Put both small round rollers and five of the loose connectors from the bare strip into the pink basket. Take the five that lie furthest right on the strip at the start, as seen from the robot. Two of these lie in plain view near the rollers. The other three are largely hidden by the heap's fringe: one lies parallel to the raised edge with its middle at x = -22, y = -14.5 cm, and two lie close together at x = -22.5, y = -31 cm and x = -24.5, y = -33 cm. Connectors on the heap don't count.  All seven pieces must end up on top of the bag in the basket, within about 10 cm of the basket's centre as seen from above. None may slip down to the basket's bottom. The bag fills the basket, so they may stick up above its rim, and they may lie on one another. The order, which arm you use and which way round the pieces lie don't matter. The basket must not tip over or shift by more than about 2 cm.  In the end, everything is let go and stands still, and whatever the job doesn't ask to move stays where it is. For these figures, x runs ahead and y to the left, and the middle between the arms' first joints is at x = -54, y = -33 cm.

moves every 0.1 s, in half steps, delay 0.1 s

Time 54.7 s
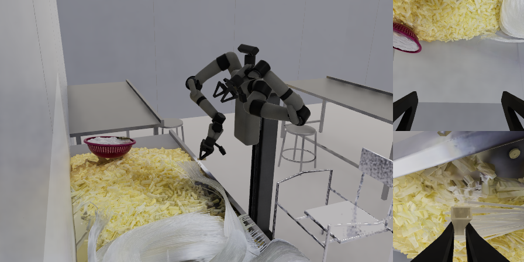C520 R505699694456590498502499400012e495610764 L524605642427564475534501406089e620622635

R389408517492518510490
R373436522492520510490
R366450517488520509490
R362454516488520509490
R360454517490520509490
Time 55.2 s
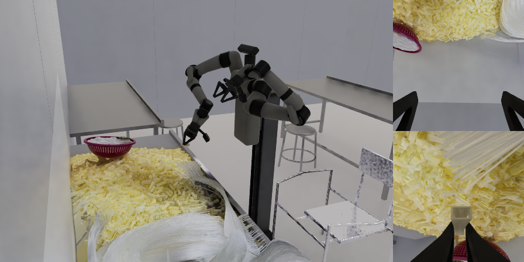C520 R475682696449586498486490402012e495598776 L524605642427564475534501406089e620622635

R364454516491520507490
R367452515489520507490e501502522
R366452513488518509490e499508515
R370462517489518507490
R377468517490518505490
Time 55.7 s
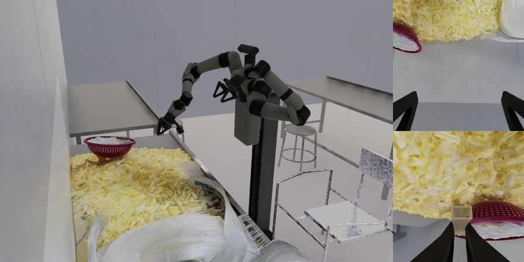C520 R440670700443582500471480407012e495597780 L524605642427564475534501406089e620622635

R375462510487518506490
R375458505487518506490
R381468499490516505490
R382476497490516505490
R401498485492508504490e486536433
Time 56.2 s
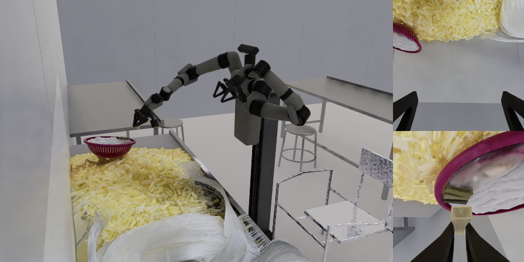C520 R409660704440580502457470415012e492598773 L524605642427564475534501406089e620622635

R416514478e489536419
R432538471
R437542469499500497490
R471528468
R504532465498496495490
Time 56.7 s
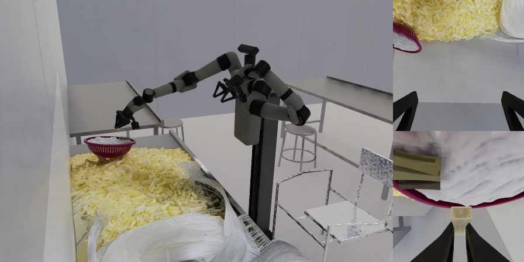C520 R386665704439579504453468417012e491605751 L524605642427564475534501406089e620622635

R502532471499494496490
R505540493
R519556501503500492490
R515536501
R502506501
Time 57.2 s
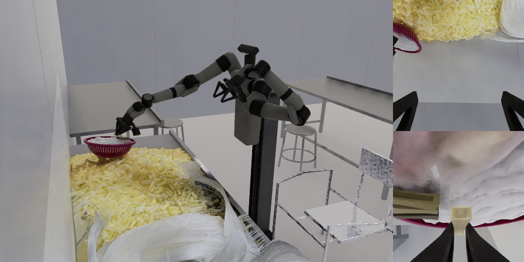C520 R389674700442581502455470416012e492608744 L524605642427564475534501406089e620622635

R497492497
R496490499
R496494499
R497494497
R497496501
